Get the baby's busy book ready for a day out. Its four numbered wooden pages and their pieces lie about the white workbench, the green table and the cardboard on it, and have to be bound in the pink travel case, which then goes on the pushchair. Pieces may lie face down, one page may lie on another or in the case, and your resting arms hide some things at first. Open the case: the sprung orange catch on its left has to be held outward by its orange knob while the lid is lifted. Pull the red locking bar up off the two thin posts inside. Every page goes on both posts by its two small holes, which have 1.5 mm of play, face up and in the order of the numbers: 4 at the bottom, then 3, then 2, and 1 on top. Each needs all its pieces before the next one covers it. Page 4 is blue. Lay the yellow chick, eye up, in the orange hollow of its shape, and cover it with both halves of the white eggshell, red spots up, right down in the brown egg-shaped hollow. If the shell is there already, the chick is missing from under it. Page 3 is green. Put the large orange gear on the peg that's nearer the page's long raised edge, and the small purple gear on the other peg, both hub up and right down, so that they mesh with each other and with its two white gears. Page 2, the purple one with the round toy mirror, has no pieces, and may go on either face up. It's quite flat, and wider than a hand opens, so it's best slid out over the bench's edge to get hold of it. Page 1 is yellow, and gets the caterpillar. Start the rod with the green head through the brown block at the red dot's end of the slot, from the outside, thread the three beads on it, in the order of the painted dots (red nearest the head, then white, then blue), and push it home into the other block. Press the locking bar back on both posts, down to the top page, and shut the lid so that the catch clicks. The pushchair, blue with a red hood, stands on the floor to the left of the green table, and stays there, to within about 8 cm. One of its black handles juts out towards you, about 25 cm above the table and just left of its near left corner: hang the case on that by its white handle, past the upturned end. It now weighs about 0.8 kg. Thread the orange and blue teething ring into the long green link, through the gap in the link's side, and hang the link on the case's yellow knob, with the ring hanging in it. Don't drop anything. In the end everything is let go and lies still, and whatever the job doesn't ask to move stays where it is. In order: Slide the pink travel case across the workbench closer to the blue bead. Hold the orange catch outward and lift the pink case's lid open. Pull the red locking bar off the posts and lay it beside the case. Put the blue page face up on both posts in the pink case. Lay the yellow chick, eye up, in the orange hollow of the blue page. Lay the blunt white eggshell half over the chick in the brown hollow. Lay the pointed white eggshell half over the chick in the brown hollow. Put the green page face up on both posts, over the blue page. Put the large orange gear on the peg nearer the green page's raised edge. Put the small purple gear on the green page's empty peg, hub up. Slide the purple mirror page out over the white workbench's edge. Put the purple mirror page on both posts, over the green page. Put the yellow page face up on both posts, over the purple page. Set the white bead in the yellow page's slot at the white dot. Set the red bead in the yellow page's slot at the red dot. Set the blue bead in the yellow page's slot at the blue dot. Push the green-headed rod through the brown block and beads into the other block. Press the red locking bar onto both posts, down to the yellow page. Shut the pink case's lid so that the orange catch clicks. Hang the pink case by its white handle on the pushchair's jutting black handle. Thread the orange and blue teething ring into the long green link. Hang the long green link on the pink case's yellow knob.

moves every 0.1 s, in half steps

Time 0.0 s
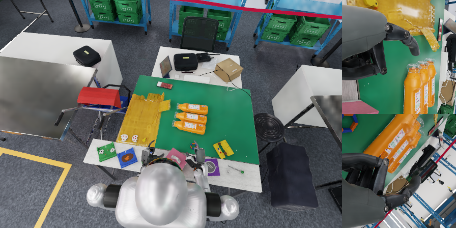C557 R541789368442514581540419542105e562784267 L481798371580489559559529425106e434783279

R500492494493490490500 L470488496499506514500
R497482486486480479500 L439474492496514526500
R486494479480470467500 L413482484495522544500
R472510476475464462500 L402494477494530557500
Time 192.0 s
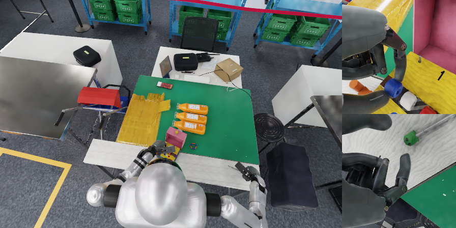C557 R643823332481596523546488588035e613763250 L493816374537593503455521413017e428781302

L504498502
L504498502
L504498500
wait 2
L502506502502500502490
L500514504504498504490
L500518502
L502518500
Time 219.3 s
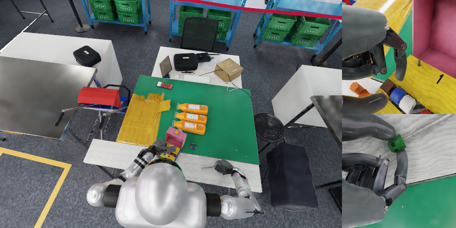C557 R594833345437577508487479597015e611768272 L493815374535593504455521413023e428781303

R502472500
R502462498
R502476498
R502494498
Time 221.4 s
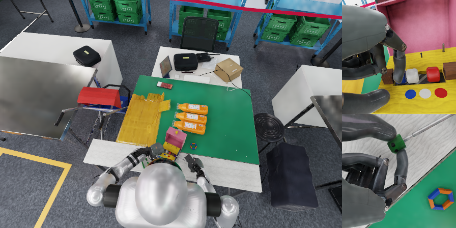C557 R541821349442574534543492590015e580782256 L489819368539591513414541471014e411777312

R496498500
hold
hold
L500506500
L500512500
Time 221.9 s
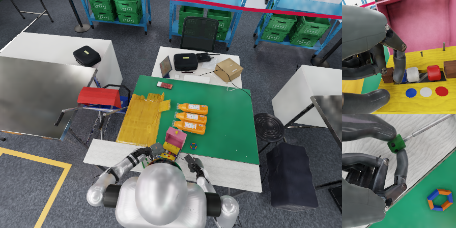C557 R541821349442574534543493590014e580782256 L489820368539591513413541471014e411777312

L502512500
L504510500
L502508498
L500506496
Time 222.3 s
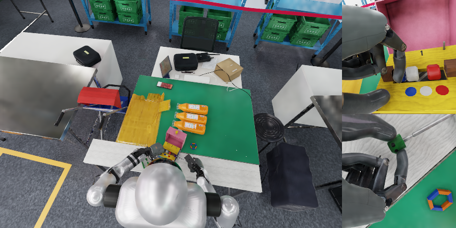C557 R541821349442574534543492590014e579782256 L489821369540591514414542471014e411777312

L500506496
L500506496
L500506496
L500506496
L500506496
L500506496
L500506496
L500506496
L500506496
L500506496
L500506496
L500506496
R496500504502500500490 L500506496
R492498507 L500506496
R491500509504500498490 L500506496
R493500509 L500506496
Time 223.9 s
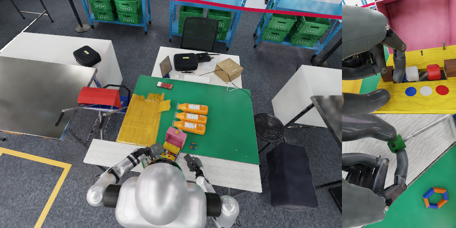C557 R539821351442573536543490590014e578783257 L489821369540591514414542471014e411777312

R494500504e480504497 L500506496
Re481502493 L500506496
R498504496 L500506496
R500504498 L500504496
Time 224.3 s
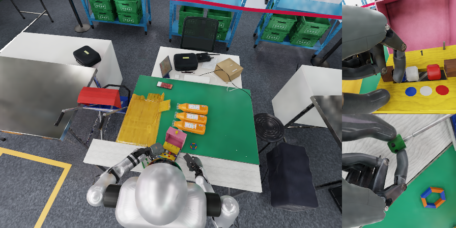C557 R539820351442573536543490590014e576783257 L489821369539591514414542471014e411777312

L500504496
L500506496
L500506496
L500506496
L500506496
L500506496
R500498496506500496490 L500506496
R500494494509502491490 L500506496
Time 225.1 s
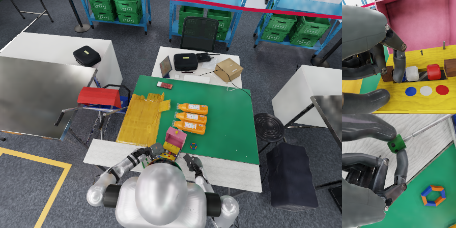C557 R539820351444574538543486589014e576783256 L489821369539591514414542471014e411777312

R498498494506500494490 L500506496
R498498498 L500504496
R496500500e484502495 L500504496
R492500503e478502496 L500504496
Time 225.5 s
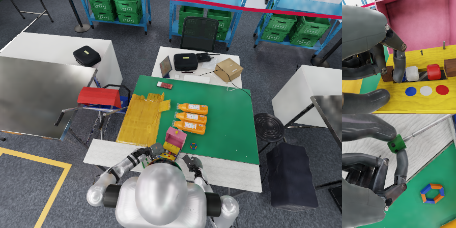C557 R539820351446574539542484589014e574783255 L489821369539591514414542471014e411777312

R488500503 L500504496
R490500505 L500504496
R490498505 L500504496
R490498505 L500504496
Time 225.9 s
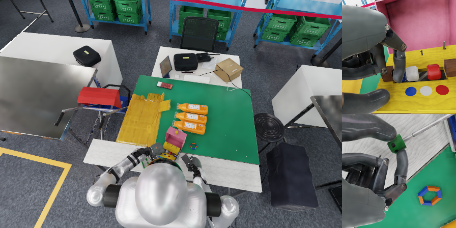C557 R537820352445574539543484589014e571783256 L489821369539591514414542471014e411777312

R490498505e472502498 L500504496
R490498505e468502496 L500504496
R488498503 L500506496
R490500505498500500490 L500506496
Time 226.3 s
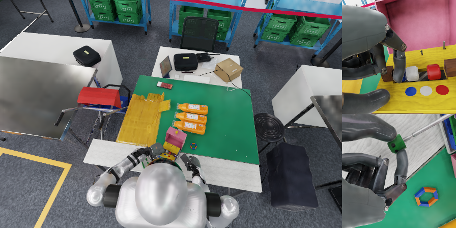C557 R535820352446574539543484589014e567784256 L489821369539591514414542471014e411777312

R490500505 L500506496
R490498505e476500502 L500506496
R490498505500500498490e474500500 L500504496
R488498505 L500504496
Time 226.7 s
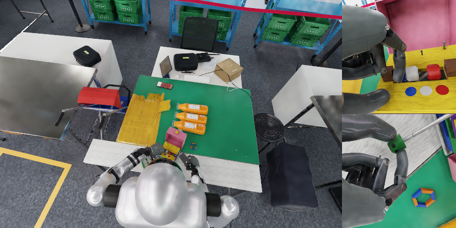C557 R533820353446575539542484589014e564784256 L489821369539591514414542471014e411777312

R488498505 L500504496
R490498505 L500504496
R490498505 L500504496
R490498505 L500504496
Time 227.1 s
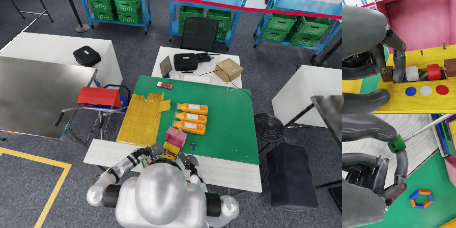C557 R532820354447575539542484589013e562784257 L489821369539591514414542471014e411777312

R490498505 L500504496
R488498505e482500503 L500504496
R488498505e480500503 L500504496
R488498505 L500504496
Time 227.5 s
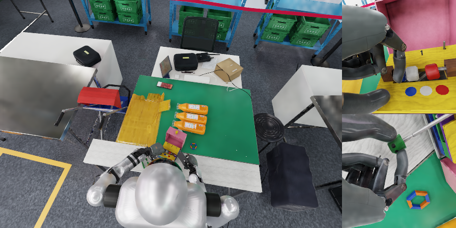C557 R530820355447575539542484589013e560784258 L489821369539591514414542471014e411777312

R490500505 L500502496
R488500505500500498490 L500502496
R488498505 L500504496
R494498502 L500504496
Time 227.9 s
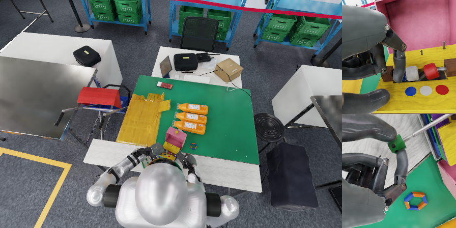C557 R528820356447576539542484589013e559784259 L489821369539591514414541471014e411777312

L500504496
L500504496
L500504496
L500504496
L500504496
L500504496
L500504496
L500504496
L500504496
L500504496
L500504496
L500504496
L500504496
R496500502 L500504496
R492500505498502500490 L500504496
R490500505 L500504496
R490500505 L500504496
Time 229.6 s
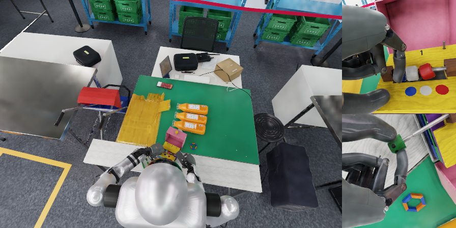C557 R527819357447576538543485589013e558784260 L489821369539591514414541471014e411777312

R490500505498500498490 L500504496
R490500505 L500504496
R490500505498502500490 L500504496
R490500505 L500504496
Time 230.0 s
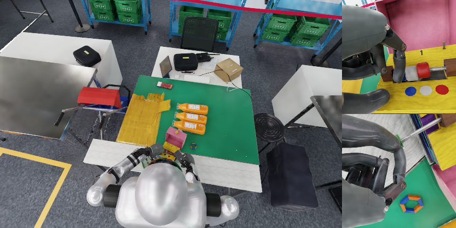C557 R525819357448577538543486589000e556784261 L489821369539591514414541471013e411777312

R492500505 L500504496
R492502505 L500504496
R492502505498500498500 L500504496
R500500500500500500500 L500504496
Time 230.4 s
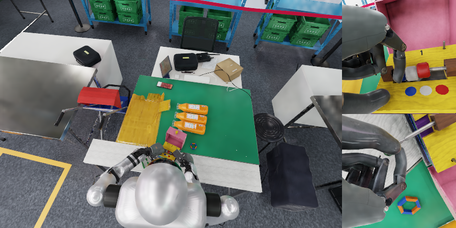C557 R523819358448577537544486589000e555784262 L489821369539591514414541471013e411777312

R500500500 L500504496
L500504496
L500504496
L500504496
L500504496
L500504496
L500504496
R504498498498500500524 L500504496
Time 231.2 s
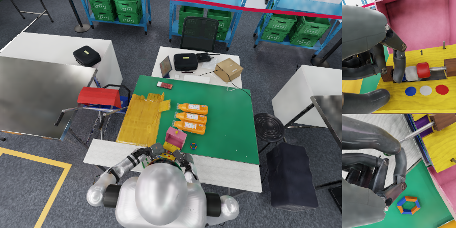C557 R523819358448577538544486589000e555784262 L489821369539591514414541471013e411777312

R506498498498500500524 L500504496
R510502497499500514522 L500504496
R512508497498502528511 L500504496
R514516497498502526508 L500504496
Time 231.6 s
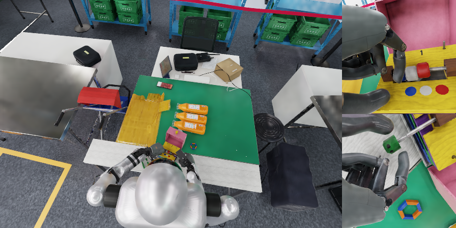C557 R525819358438569538546492589027e556784261 L489821369539591514414541471013e411777312

R510518495498500522505 L500504496
R506512498497500512500 L500504496
R504506498e512502501 L500504496
Re512502501 L500504496
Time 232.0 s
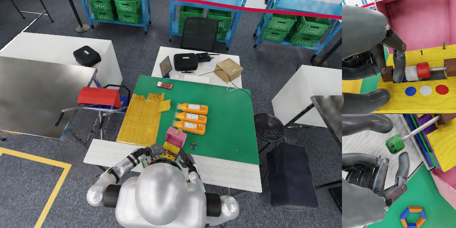C557 R526821358433564537546497589029e557784261 L489821369539591514414541471013e411777312

L500504496
L500504496
L500504496
L500504496
L500504496
L500504496
L500504496
R500500498500500500493 L500504496
R502500498502500500493 L500504496
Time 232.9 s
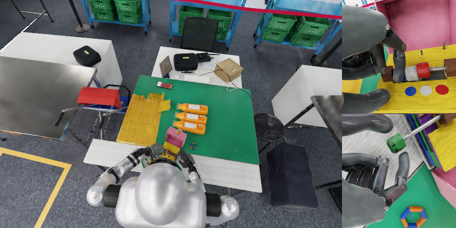C557 R526821358433565537546497589028e558784261 L489821369539591514414541471013e411777312

R502500498502500500487 L500504496
R500500498500500500490 L500504496
R500500500500500500484 L500504498
R500500500500500500486e516502503 L500504498
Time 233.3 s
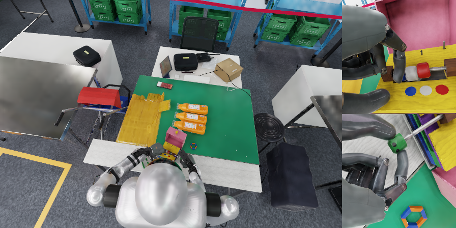C557 R526822357433565537546497589017e558784261 L489821369539591514414541471013e411777312

R500500500500500500486e516502503 L500504496
R500500500500498498486 L500502496
R500498500
R500496500
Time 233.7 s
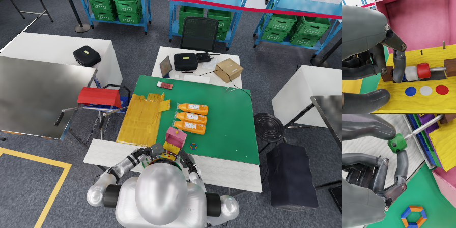C557 R526821357434565537546497589017e560784261 L490821368539591514414541471013e411777312

R500494500
R500494500
R500496500 L500504498
L500504498
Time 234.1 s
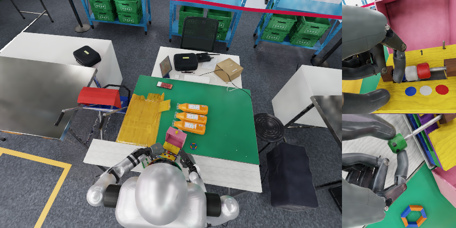C557 R526821357434565537546497589017e560784261 L490821368539591514414541471013e411777312

L500504498
hold
L500502498
hold
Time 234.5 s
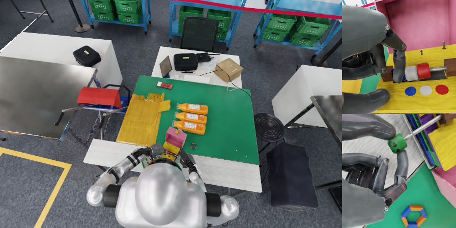C557 R526821357434565537546497589017e560784261 L490821368539591514414541471013e411777312

hold
R496498502 L500500498
R492498505500502498490
R492498505
R492498505
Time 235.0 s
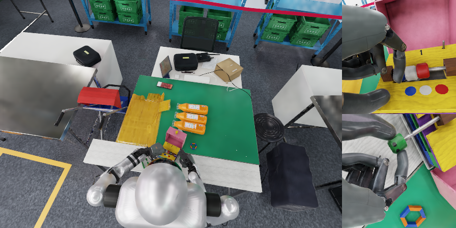C557 R525821358434566537546497588017e560784262 L490821368539591514414541471013e411777312

R492498505
R490500505 L500502498
R490500505
R490500507 L500504498
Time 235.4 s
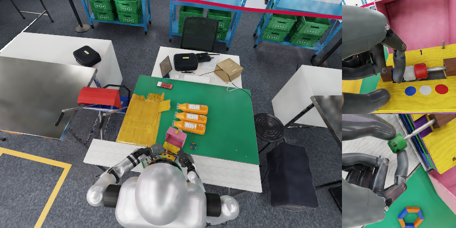C557 R524821358434566537547497588017e559784263 L490821368539591513414541471013e411777312

R488498507
R490498505 L500504498
R492500505e507502510
R490500505e507502512
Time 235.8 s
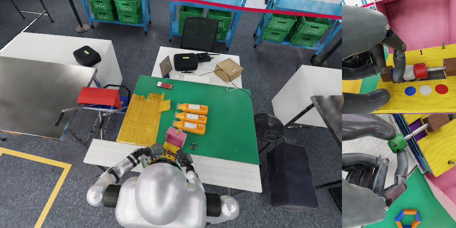C557 R522821359434566537547497588017e558784264 L490821368539591514414541471013e411777312

R490500507 L498502498
R492500505 L498504498
R492500505
R490500505 L500504498
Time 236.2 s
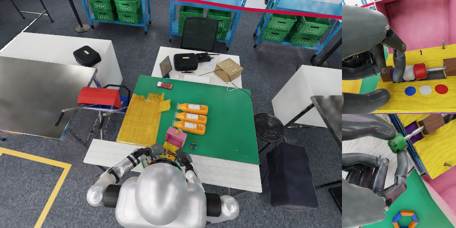C557 R521821360434566537547497588017e558784265 L490821368539591514414541471013e411777312

R490500505 L500504498
R490500505 L498504498
R490500507 L498506498
R490500505 L500506498
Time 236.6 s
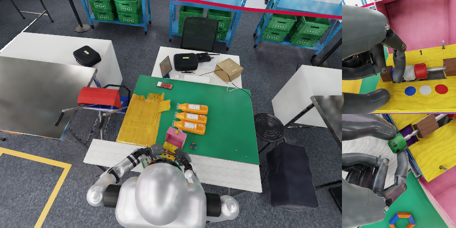C557 R519821361434566537547497588017e557784266 L490821368539591514414541471013e411777312

R494500502 L500506498
Re508500505 L498504498
Re508502505 L498502498
hold
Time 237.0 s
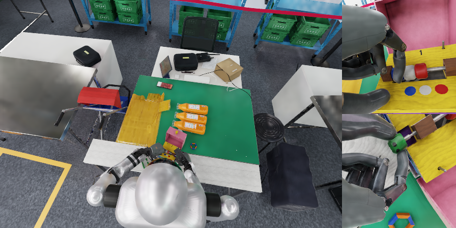C557 R519821361434566537547497588017e558784267 L490821368539591514414541471013e411777312

L500502498
hold
R500500500500500500514 L498502500
R502500500500500500508 L498504500
R510500495500500500506 L498504498
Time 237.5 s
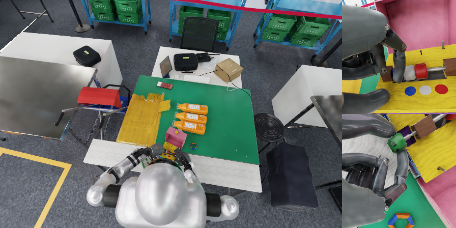C557 R519821361434566537547497588020e558784267 L490821368539591513414541471013e411777312

R517500491 L498504500
R523502488 L498504500
R523504488 L498504500
R517506489514490503479 L498504500
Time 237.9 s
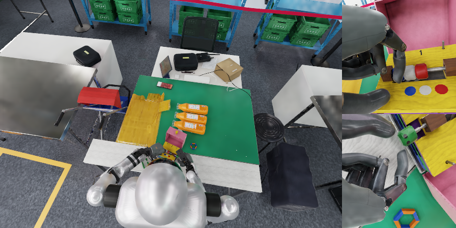C557 R522820360434565537547496588020e560784265 L490821368539591513414541471013e411777312

R511508489528480504479 L498504498
R511516487530478502500 L498504500
R507516487532476504500 L500504500
R498510498518486501500 L498502500
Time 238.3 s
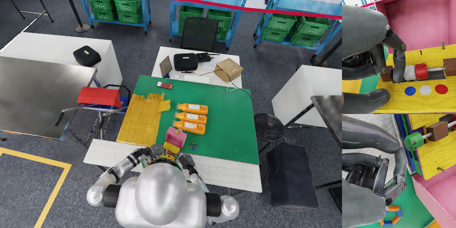C557 R523821358425553540532476592000e567784265 L490821368539591513414541471013e411777312

R490508507
R487500509 L498502498
R488500507 L498502498
R490500507 L498502500
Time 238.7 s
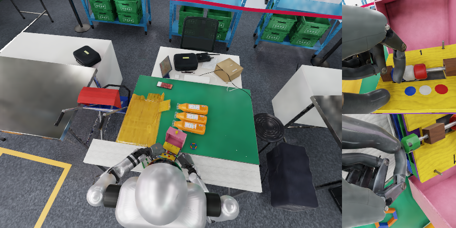C557 R521822359425553539530475592000e566784267 L490821368539591513414541471013e411777312

R488500505
R488500505 L498504500
R488500505
R488500505
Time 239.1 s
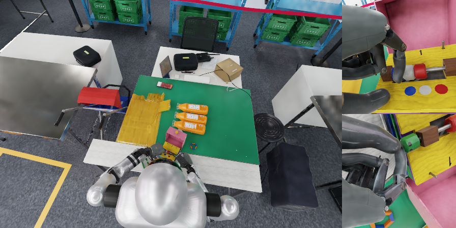C557 R518822360425553539530475592000e564784268 L490821368539591513414541471013e411777312

R488500505
R492500503e505500510
Re509500507 L500502500
R512502495
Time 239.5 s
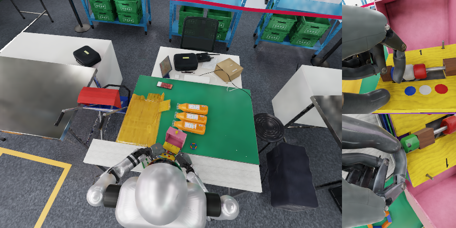C557 R517822360425553540530475592000e565784269 L490821368539591513414541471013e411777312

R523500488
R531502484 L500502500
R533504482 L500500500
R521504488
